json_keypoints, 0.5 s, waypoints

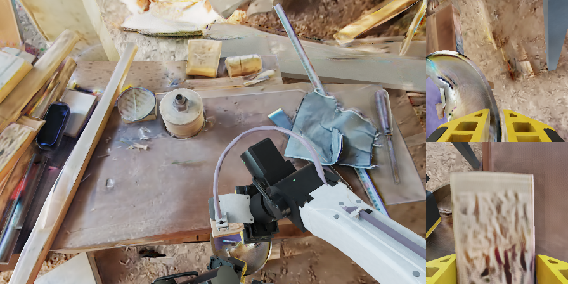R 204 -58 30, -5 34 -94, 100 8 -3, 57. L 95 -54 -49, 20 -65 -74, -91 16 -38, 9. Camera 120 10 645, 40 -2 -92, -4 -100 0
{"right": {"points": [210.7, -99.3, 142.9, 165.7, -61.3, 31.4, 242.8, -55.3, 29.2]}, "left": {"points": [71.9, 23.8, 39.5, 82.1, -51.4, -54.6, 108.8, -56.0, -43.4]}}

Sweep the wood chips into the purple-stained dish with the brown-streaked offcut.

{"right": {"points": [208.3, -100.5, 142.5, 164.1, -63.6, 30.7, 238.8, -57.8, 28.2]}, "left": {"points": [71.5, 23.9, 39.6, 86.2, -52.1, -52.6, 104.4, -55.3, -45.0]}}
